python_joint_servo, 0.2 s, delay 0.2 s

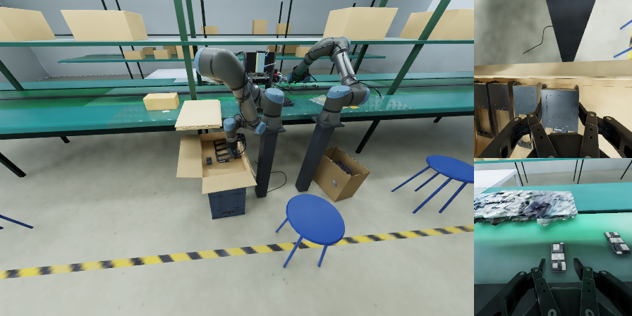R joints -90 -143 -77 -6 88 3, 895 -357 784, 70 -5 -71, -7 -100 0, 62. L joints 36 -147 -153 17 85 213, 11 465 520, 20 -15 -97, -98 -8 -19, 72. Camera -926 608 1254, 77 -13 -63, -17 -99 0
right.servo_j([-1.565, -2.500, -1.351, -0.107, 1.537, 0.048])
right.gripper.move(0.062)
left.servo_j([0.637, -2.565, -2.672, 0.295, 1.475, 3.722])
left.gripper.move(0.072)

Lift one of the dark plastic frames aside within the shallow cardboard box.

left.servo_j([0.653, -2.545, -2.676, 0.276, 1.478, 3.737])
left.gripper.move(0.033)
